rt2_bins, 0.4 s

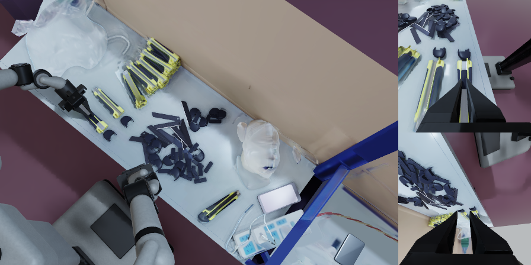R 318 -23 134, 14 35 -93, -92 38 0, 25. L 341 257 30, 0 -79 -62, -100 -1 0, 9. Camera 318 -282 1368, 17 17 -97, 71 -71 0

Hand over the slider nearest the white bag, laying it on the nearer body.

0 128 128 128 128 128 128 182 128 128 128 128 128 128 195
